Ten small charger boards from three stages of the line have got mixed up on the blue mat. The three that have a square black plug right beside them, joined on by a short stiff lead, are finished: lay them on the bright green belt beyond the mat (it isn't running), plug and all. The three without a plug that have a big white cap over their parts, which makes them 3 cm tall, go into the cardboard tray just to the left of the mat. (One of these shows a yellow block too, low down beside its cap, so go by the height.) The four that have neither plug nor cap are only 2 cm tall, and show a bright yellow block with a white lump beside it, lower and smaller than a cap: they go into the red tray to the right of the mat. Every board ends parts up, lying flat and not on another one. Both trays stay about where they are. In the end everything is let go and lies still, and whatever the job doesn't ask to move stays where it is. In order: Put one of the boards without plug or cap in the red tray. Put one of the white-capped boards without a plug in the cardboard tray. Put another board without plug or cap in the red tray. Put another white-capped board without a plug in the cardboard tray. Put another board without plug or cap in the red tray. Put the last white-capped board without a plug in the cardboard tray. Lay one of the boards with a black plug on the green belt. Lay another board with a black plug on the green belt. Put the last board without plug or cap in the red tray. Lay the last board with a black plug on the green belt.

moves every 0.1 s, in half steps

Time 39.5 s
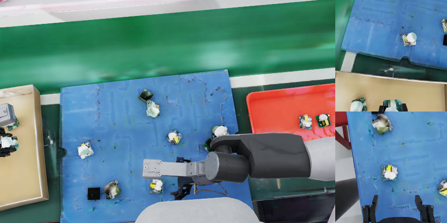C573 R502755281464593502506500600070e605691286 L389749303532594512532501405037e386658221

R473508487500500498500e466500523 L476526500
R475508486e465496525 L474526499
R478506494502498498500 L480520502
R482504494 L484518500
R487506491e480484520 L490516501
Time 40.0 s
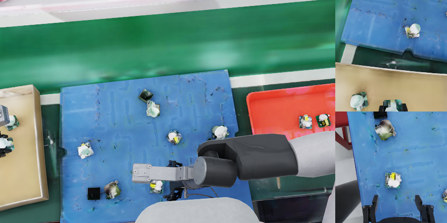C573 R497756279465594502506500600070e599692290 L384754303532594511533500405037e386659225

R491508493e484472525 L494516499
R494508501 L498514500
R492506499 L498514500
R492508495500500498500e480478520 L496514500
R492506495e479466526 L496512500
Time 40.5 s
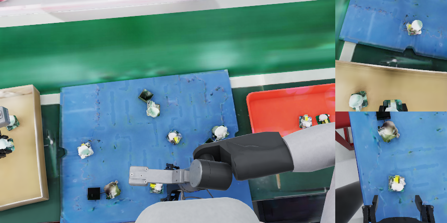C573 R496758277465594502506500600070e596687294 L383757303532594511533500405037e387660227

R496502504 L498508500
R498500504 L500504500
hold
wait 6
R490510501 L500512500
R480520502500504500500 L500522500500502500490
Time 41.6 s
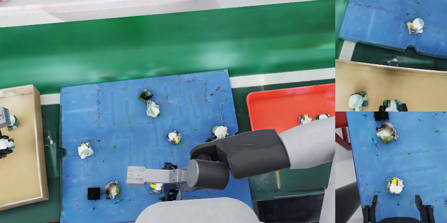C573 R494759278466594503506499600070e593685296 L383759304532594511532500405037e387660228

R478526500 L500528498
R482528496498504500500e468488517 L500530498
R486532497e472480519 L500534498
R491534505 L500538496
R496528502 L500532496
